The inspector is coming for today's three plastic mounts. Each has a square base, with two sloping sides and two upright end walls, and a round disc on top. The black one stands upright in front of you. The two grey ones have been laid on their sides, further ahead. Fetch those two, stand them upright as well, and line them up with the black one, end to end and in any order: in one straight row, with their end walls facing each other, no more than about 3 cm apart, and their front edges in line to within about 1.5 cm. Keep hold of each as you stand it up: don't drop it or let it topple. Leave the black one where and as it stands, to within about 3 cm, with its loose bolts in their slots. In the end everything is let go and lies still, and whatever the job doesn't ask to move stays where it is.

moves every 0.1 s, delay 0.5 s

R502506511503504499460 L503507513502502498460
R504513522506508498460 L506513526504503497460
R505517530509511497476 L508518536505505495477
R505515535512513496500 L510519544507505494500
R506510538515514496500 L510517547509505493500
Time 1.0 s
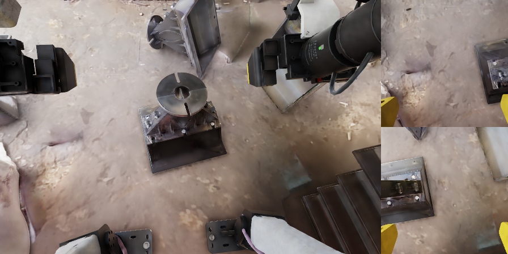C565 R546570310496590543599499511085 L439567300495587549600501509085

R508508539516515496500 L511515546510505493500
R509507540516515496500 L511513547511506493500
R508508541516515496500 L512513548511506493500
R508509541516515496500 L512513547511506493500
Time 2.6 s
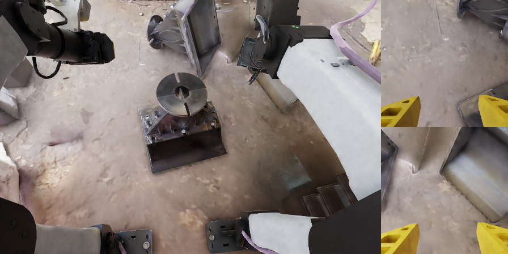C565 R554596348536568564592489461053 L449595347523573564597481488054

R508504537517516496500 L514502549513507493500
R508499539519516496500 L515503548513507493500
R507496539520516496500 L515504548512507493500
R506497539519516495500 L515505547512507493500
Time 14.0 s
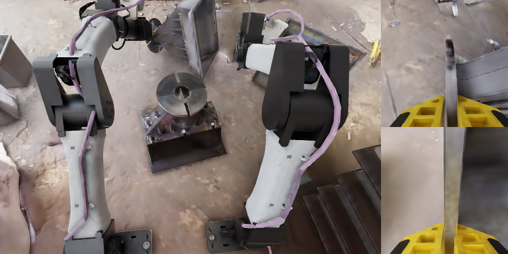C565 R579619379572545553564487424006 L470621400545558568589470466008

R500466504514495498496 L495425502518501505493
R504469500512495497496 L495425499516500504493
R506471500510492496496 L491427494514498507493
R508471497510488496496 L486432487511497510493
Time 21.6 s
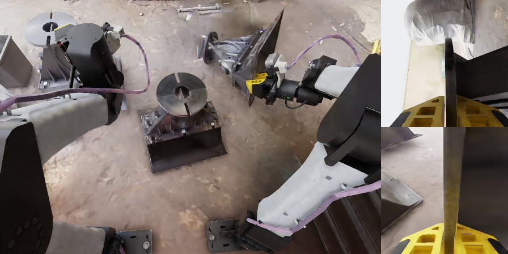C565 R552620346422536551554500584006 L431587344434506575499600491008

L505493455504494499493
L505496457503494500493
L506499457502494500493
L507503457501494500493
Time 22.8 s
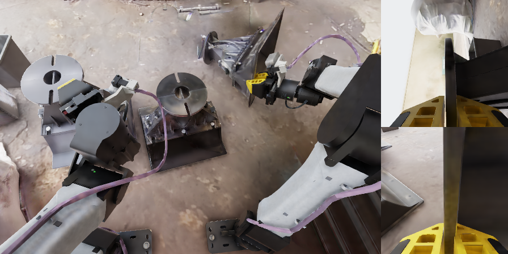C565 R552619346422536550554501584006 L443583306433499574500600501008

L500514486494495502493
L500517488493495503493
L502519489493496503493
L502519491494497504493
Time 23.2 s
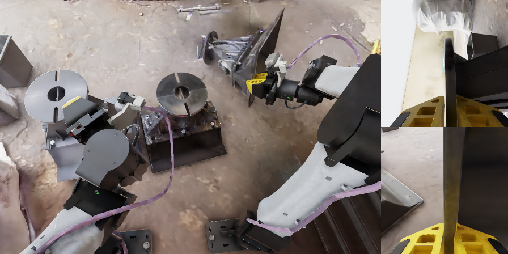C565 R552619346422536550554501584006 L446585299432499573501600502008

L500516493494497503493
L499515496495497503493
L499515498495498503493
L499518500495499503493
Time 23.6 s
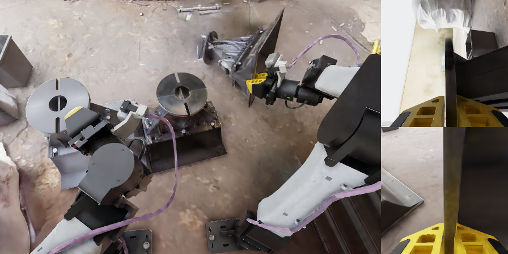C565 R552619346422536550554501584006 L447586295431500572501600502008

L499518500494499504493
L500515501494499504493
L500511501494499504493
L500510501494499504493
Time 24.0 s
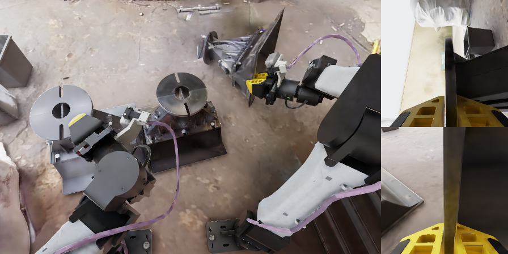C565 R552619346422536550554501584006 L447589294430500571502600502008

L500510500494499504493
L500510501494499504493
L500510500494499503493
L499508500495499503493
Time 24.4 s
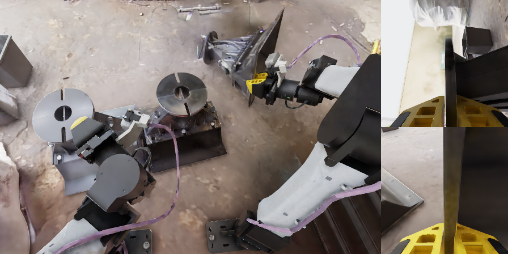C565 R552619346422536550554501584006 L447590294430500571502600502008

L499505499497500502493
L499504499
L499504499
L499504499
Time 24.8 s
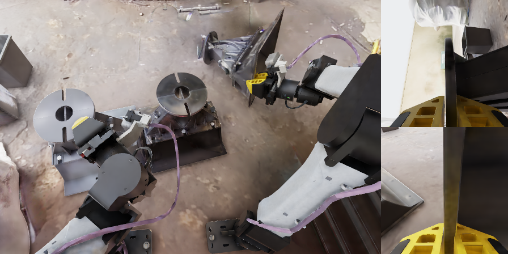C565 R552619345421536550554501584006 L447592294429500571500600500008

L499504499
L499504499
L499504499
L499503499
L499503499
L500503500
L500503500
L500503500
L500503500498500501535
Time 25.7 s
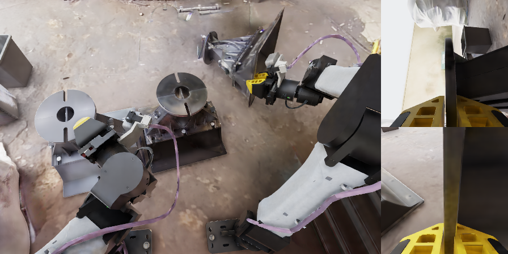C565 R552619345421536550554501584006 L447592294430500571500600499008

L500503500498500501535
L500502500499500501525
hold
hold
L500498501
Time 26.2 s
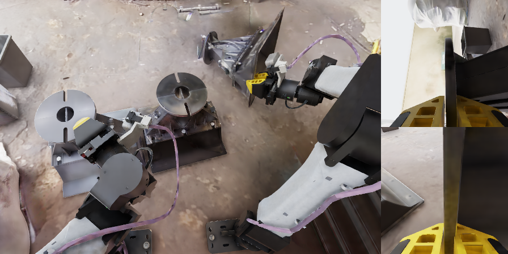C565 R552619345421536550554501584006 L447592294430500571499600498029

L500496501
L500495501
L500496501
L500496501
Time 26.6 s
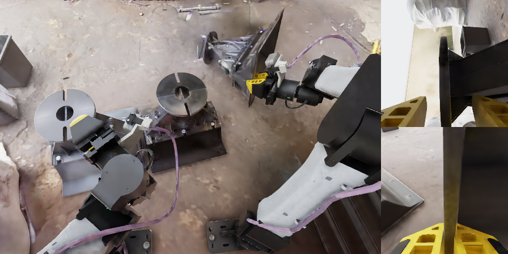C565 R552619345421536550554501584006 L448594294430501572497600496042

L511496500501506499500
L521496499501512499500
L530495499500518499500
L535497499499521500500
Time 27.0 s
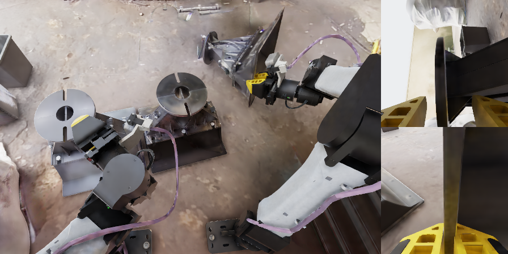C565 R552619345421536550554501584006 L448593294430501571497600496042

L526482504498516502500
L517466509497510502500
L510446512498505501500
L504434512501502499500
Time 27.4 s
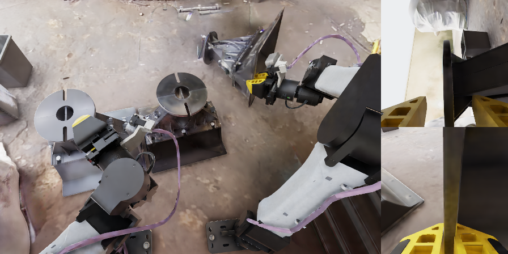C565 R552619345421536550554501584006 L452591293436500577500600500042

L500500500500500500500
L500500500500500500500
L498531495496500504500
L500518498495500504500
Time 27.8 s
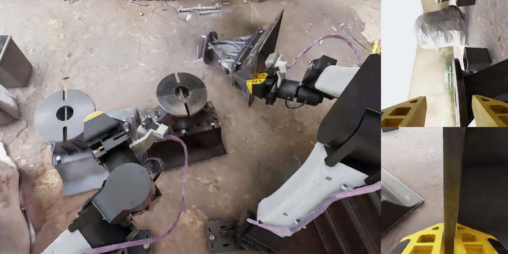C565 R552619345421536550554501584006 L457586295444501583498600498042

hold
hold
hold
L502488509
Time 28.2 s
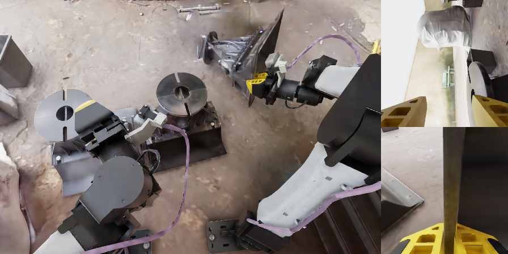C565 R552619345421536550554501584006 L456586295443501582497600497042

L503475518501502499500
L497460526501499498500
L490454530501497498500
L479453530499493500500
L472455529498491501500
